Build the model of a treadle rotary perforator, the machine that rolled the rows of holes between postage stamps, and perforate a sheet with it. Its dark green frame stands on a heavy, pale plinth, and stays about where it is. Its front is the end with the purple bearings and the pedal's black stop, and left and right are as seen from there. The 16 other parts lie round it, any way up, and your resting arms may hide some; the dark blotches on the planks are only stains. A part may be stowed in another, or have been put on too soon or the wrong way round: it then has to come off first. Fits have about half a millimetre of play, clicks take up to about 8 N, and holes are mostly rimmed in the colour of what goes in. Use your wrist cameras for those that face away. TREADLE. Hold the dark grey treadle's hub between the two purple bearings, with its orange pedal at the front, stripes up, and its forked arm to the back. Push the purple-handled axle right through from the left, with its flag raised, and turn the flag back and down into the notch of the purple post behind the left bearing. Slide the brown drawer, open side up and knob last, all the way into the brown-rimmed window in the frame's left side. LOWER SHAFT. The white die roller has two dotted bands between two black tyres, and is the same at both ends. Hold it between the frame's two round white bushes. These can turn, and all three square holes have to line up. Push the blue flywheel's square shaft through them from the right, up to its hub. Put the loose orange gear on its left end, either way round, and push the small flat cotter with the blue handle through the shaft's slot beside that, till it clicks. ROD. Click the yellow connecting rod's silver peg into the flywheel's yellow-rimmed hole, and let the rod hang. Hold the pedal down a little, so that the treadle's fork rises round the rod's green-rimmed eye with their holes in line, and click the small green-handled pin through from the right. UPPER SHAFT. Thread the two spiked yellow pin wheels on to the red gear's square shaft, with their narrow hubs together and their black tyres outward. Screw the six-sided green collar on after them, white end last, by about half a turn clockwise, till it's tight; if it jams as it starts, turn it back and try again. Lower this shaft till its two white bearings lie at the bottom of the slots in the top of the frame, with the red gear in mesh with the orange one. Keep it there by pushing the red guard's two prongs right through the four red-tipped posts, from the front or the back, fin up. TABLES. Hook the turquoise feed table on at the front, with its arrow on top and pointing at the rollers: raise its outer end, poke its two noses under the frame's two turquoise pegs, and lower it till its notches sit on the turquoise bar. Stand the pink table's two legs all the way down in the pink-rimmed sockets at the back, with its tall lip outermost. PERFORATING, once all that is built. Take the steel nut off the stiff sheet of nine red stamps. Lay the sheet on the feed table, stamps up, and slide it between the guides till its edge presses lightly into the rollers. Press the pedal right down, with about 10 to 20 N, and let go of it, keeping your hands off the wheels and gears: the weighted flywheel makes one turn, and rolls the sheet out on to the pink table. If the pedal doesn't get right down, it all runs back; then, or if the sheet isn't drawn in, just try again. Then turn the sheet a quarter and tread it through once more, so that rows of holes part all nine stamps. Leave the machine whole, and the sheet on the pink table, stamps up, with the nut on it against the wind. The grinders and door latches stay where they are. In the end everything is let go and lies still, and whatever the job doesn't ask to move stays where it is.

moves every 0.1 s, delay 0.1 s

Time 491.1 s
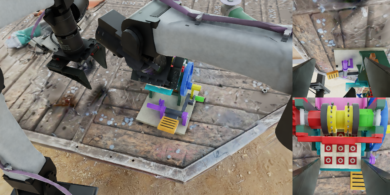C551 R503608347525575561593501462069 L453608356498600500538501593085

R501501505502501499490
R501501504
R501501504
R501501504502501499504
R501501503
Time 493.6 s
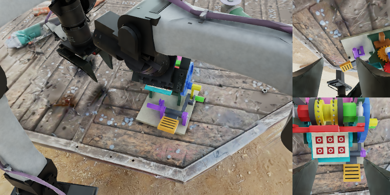C551 R507603340530575560590498457078 L462600352499600503567498575053

R558451493501526521500 L530479484505547500488
R559461504495527524500 L529484484505548500481
R556468507491526526500 L529488483504548500488
R551478517489523526500 L530492485504548500481
R547484522487519525500 L533495487506547500488
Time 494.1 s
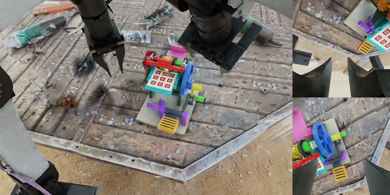C551 R534587342533583544568511427078 L475592345503600509597495525023

R542494521487519527500 L530504484504547501485
R538507520485518528500 L527512479501547503492
R535523513482521530500 L527517481502548502491
R533530509482524532500 L528520482502548502500
R530529510486525533500 L527524481502547502500
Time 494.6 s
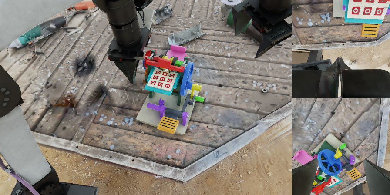C551 R558587353517597520532513406078 L487594337508599511594496466000

R529529511489527533500 L528526481503547502500
R526530510491527531500 L527531480503547503500
R525530508492528530500 L527533479503547503500
R516524504494522525500 L525537482503545503500
R508518502495517520500 L523538485503542503500
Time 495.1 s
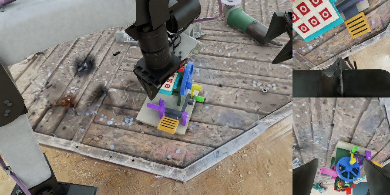C551 R577598358488599506490505401078 L500604330514598512559501420000

R497509501497510514500 L522539484503541503500
R491505500498505510500 L522539482503542503500
R491503500499502507500 L517532483502535503500
R493504499499502506500 L512525486501528503500
R494504499499501505500 L506516492500517502500
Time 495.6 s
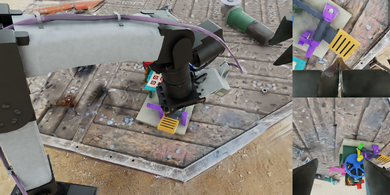C551 R579600359478597506479502402078 L509617324518598510516507401000

R494504498499501505500 L503510494499510501500
R496502499499501504500 L502508494498506501500
R497501499 L502508494498504501500
L502507494498504501500
L502507494498503501500
